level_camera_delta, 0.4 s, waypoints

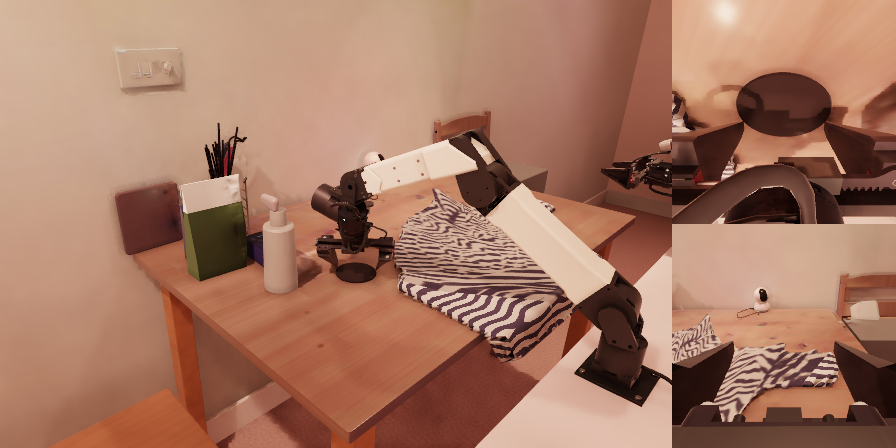R 709 332 1172, -71 5 70, 71 2 71, 88. L 49 503 961, 9 90 44, -99 2 16, 88. Camera 516, 0 39 92, 100 0 0

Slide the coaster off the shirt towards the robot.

L488506422495499501499
